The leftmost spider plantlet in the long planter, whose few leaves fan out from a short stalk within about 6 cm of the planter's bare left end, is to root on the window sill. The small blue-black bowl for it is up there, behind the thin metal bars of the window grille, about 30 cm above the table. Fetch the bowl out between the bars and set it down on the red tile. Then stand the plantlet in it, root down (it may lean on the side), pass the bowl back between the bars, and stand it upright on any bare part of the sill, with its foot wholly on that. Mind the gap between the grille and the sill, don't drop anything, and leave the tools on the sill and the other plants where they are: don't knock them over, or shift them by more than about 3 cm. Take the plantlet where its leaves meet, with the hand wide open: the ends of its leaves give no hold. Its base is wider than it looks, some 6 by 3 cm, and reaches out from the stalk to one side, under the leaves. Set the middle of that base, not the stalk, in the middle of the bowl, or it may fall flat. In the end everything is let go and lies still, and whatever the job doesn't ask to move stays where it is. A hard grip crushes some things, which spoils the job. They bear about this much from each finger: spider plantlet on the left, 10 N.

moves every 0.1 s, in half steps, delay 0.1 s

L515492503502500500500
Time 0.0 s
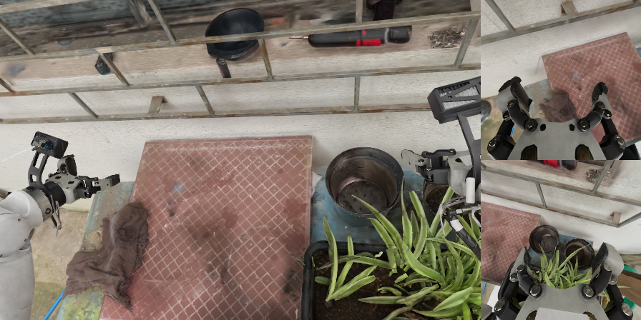C558 R543632328491561579600501510121e561633206 L376662351530559575592504460120e360652230

L531484503506500499500
L569464507511500495489
L594452509515500493489
L609442510519502492485
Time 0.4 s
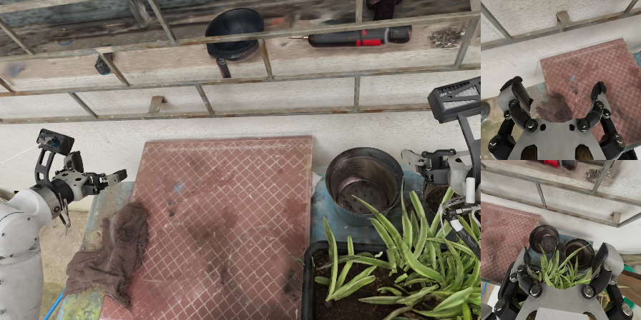C558 R543632328491561579600501510121e561633206 L390656353530552580593504462109e366654231

L608442508519502492490
L610442508519502492486
L611442510517500492491
L613442509517500492487
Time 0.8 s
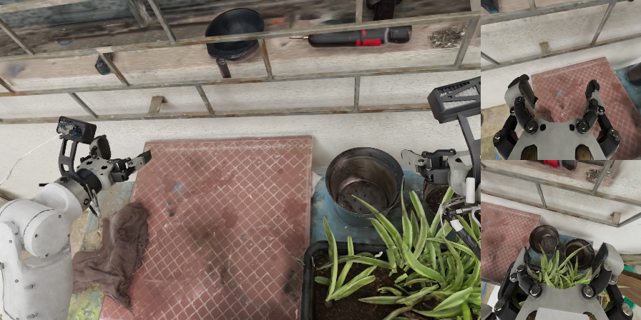C558 R543632328491561579600501510121e561633206 L410645356531541586593504464093e376656232

L612440507519502492491
L610442508519502492486
L610442508517502492490
L610448508515502493486
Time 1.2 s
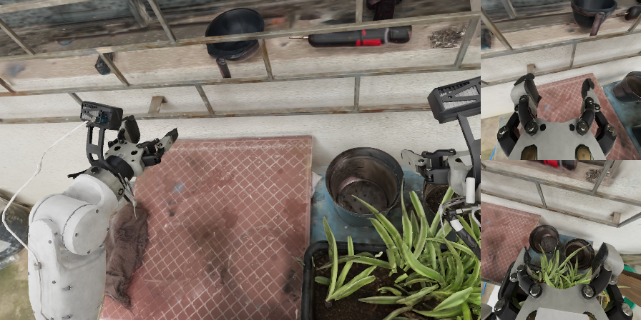C558 R543632328491561579600501510121e561633206 L431633358532528591594504465076e386656237

L609452510515502493491
L599462523513502495489
L588472534511502495493
L565486541505500497495
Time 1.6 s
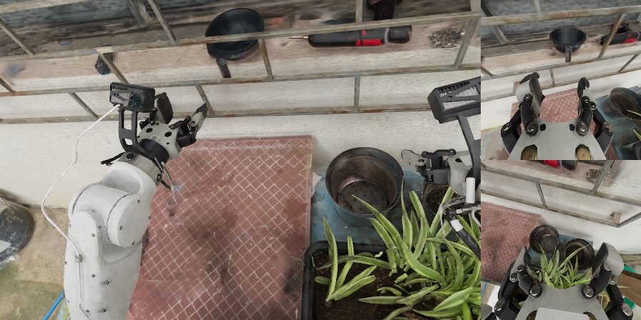C558 R543632328491561579600501510121e561633206 L448625362533518593594504466064e393654242

L547496545e510486555
L527500537e494490546
L514500527
L507504513
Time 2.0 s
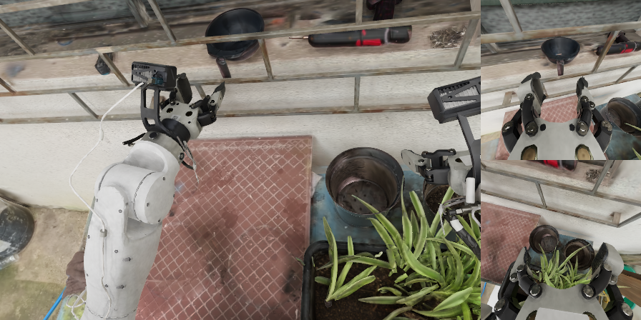C558 R543632328491561579600501510121e561633206 L454624370533517593594504466063e396653250

L503504505
L502504502
L502504502
L500504502
L500504502
hold
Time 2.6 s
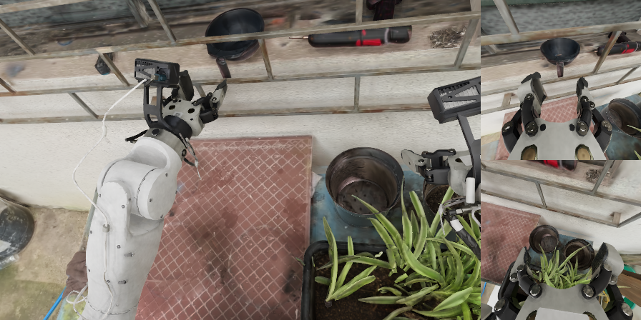C558 R543632328491561579600501510121e561633206 L454625370533517593594504466063e396652251

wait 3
L505502511
L509504523
L516508542502502500486
L519512557502502500486e498482548
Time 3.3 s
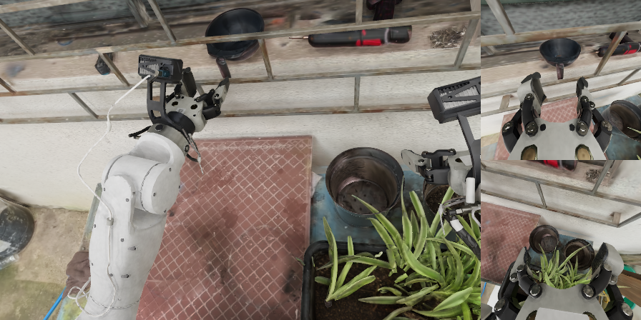C558 R543632328491561579600501510121e561633206 L456625375534516593594503465058e397651254

L516514552500500502482e496482546
L513508540501500504489
L511506522500500502491
L507504513
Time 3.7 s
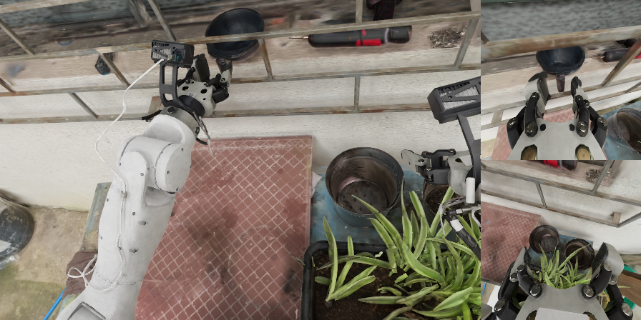C558 R543632328491561579600501510121e561633206 L459628383534517593594504465038e397648261

L503502505500500500461
L500500502500500500463e494498508
L500500500500500500477
L500500500500500500484
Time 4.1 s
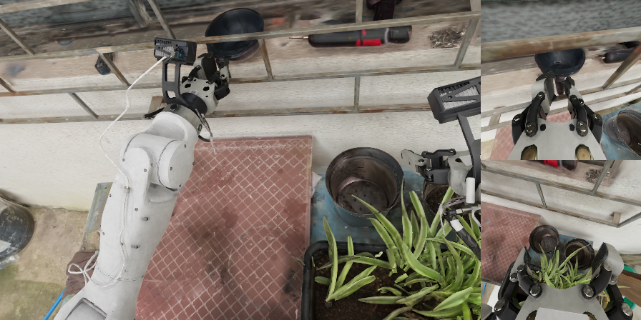C558 R543632328491561579600501510121e561633206 L459628384534517593594504465017e397648262

L502500500500500500484
L500500500500500500484
L500490500
L500482500
L500466500
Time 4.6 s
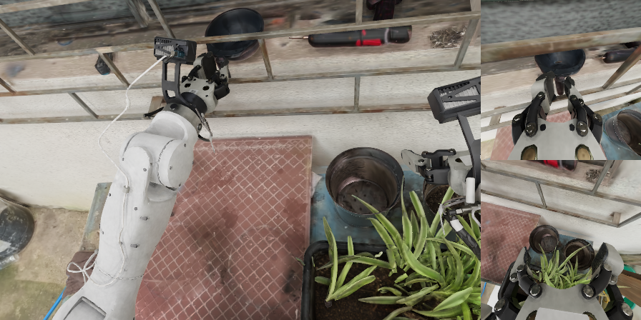C558 R543632328491561579600501510121e561633206 L459628384533518593594504465017e397647263

L500450498
L500450498
L500462500e491492516
L500480498e489496513
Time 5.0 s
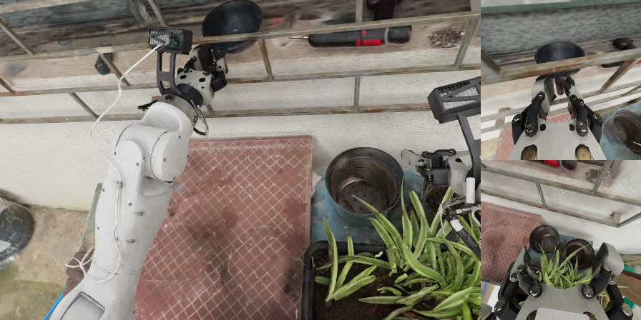C558 R543632328491561579600501510121e561633206 L459622384533518593594503466017e397646265

L500484498
L502488498
L500488498
L500490498
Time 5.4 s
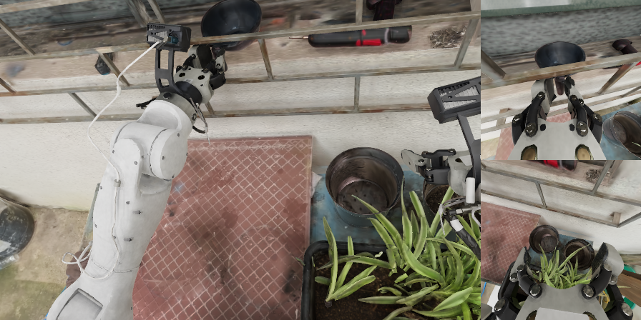C558 R543632328491561579600501510121e561633206 L459621384533518593594504466017e396646266

L500490498
L500492498
L500496498
hold
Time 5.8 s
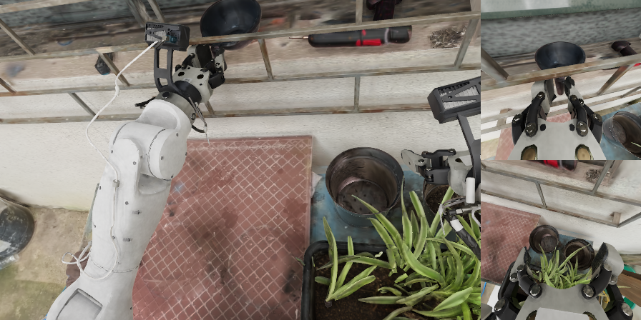C558 R543632328491561579600501510121e561633206 L459620384534517593594504465017e396646266

hold
hold
L490498492
L480494486
L468492460
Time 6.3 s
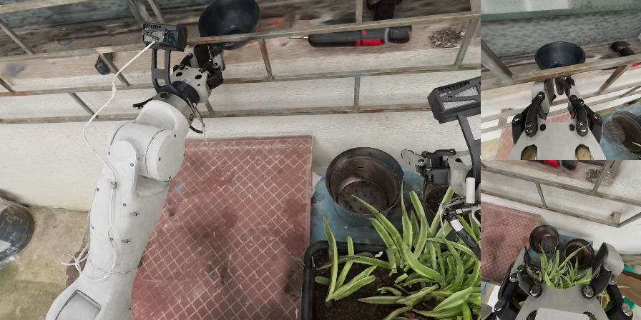C558 R543632328491561579600501510121e561633206 L458619383534517593594504465017e394647264

L460492439
L469496417
L480502402
L488504394
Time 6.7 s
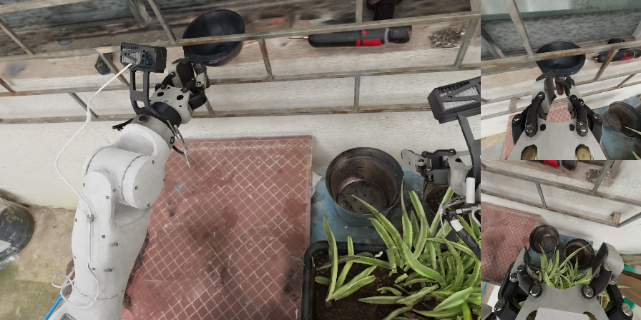C558 R543632328491561579600501510121e561633206 L451617364533516593594504466017e388652253

L486504394
L487510398
L486518403498504500490
L486542419498506500490
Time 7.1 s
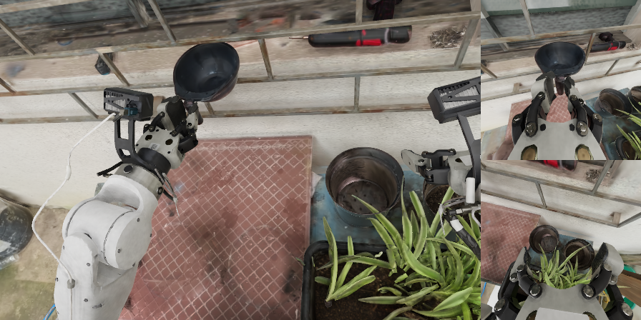C558 R543632328491561579600501510121e561633206 L449619346534517592593504465017e382655240

L483558436500506500490
L484590455496508501490
L484606467496510501490
L478622476497512503490
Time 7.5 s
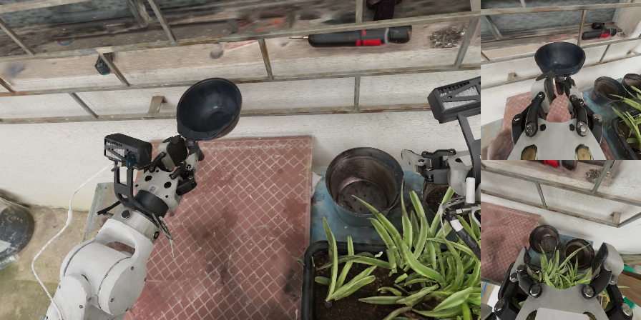C558 R543632328491561579600501510121e561633206 L446631336541514590591503459017e370654224

L477638481495512505490
L474640483495510505490
L476640483495510505490
L476640483495510505490
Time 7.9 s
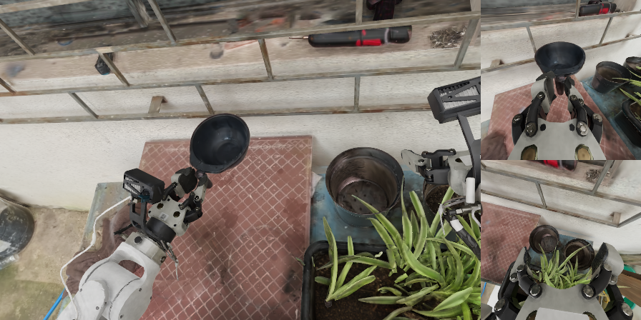C558 R543632328491561579600501510121e561633206 L443658332550514586586503449017e360650215

L478638483497512505490
L476636483497512503490
L474636483495510503490
L476624485495508505490
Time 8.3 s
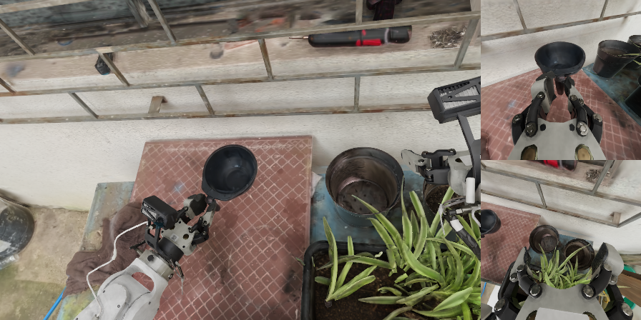C558 R543632328491561579600501510121e561633206 L440680328556515581582503443017e356649214

L483610487497508505490
L490586492498506502490
L491572496
L496550499
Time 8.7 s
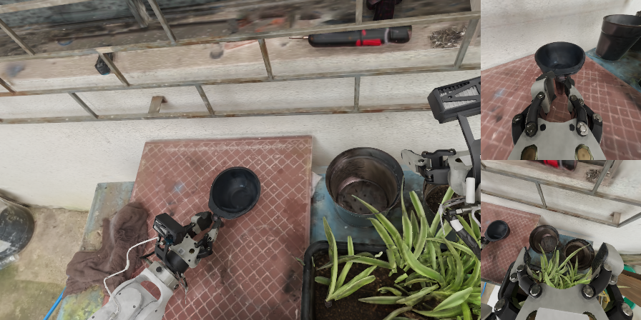C558 R543632328491561579600501510121e561633206 L437698326559516579579504439017e357650217

L498542498
L500530500
L500522498
L500514498
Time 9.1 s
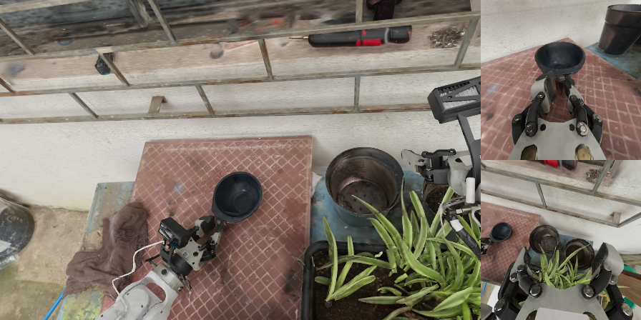C558 R543632328491561579600501510121e561633206 L437701327559516579579504439017e358650218

L500510498
L500508498
L500508498
L500508498
L500506500
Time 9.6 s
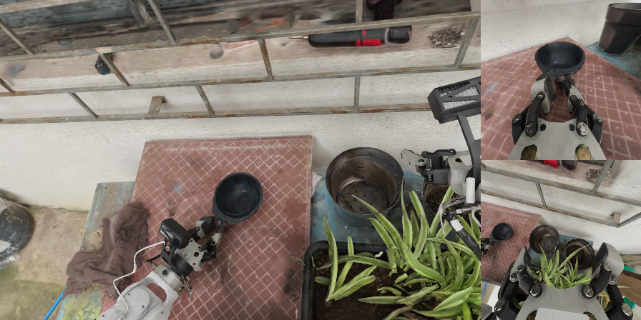C558 R543632328491561579600501510121e561633206 L437702326559517579579504439017e359651218

hold
hold
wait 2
L500502498500500500524
L500502498500500500524
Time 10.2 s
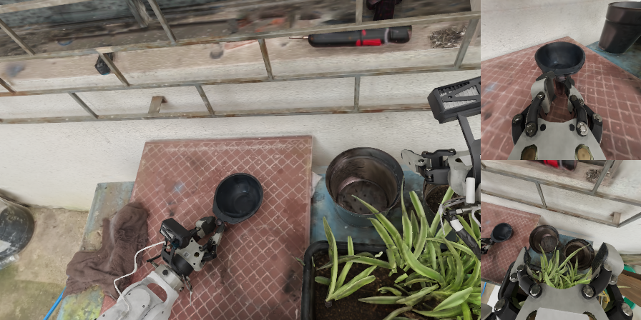C558 R543632328491561579600501510121e561633206 L437703326559516579579504439020e359651219

L500502500498500500520
L500500500500500500505
hold
hold
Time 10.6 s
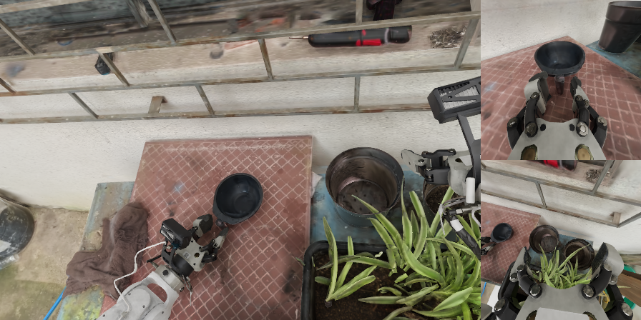C558 R543632328491561579600501510121e561633206 L437703326559516579579504439040e359651218

hold
L494490493498500500509
L489482486498500500509
L493452477497506505525
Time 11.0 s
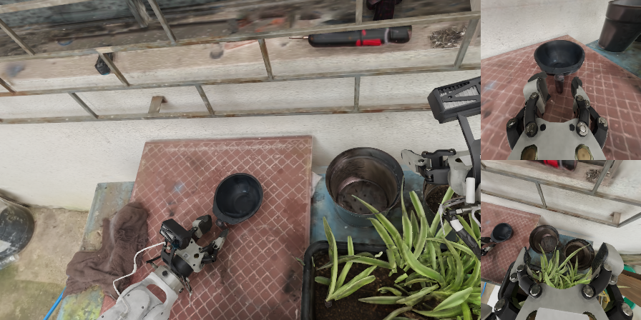C558 R543632328491561579600501510121e561633206 L436702325559518578579504439047e356649217

L498436472492510512520
L519416477486518518529
L539412481479526523519
L548400487479526525528
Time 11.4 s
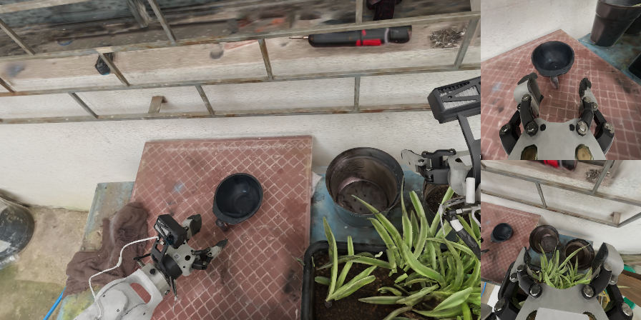C558 R543632328491561579600501510121e561633206 L439692318564538566570505429082e350646217

L551400490479526527519
L562406484479522527522
L569414478481518527513
L585422468479512527514
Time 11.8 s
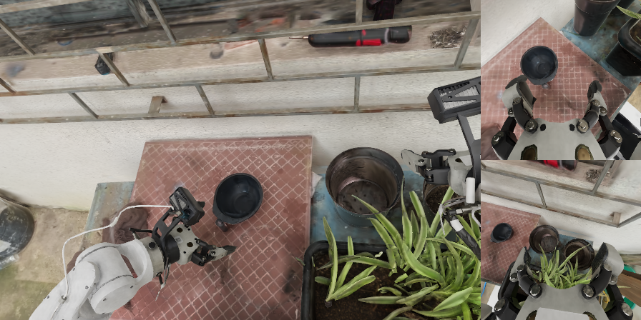C558 R543632328491561579600501510121e561633206 L449678313560565546558504419111e355649231

L591428465478508530508
L604436454478504530506
L608448451478500532500
L607468447479498535500
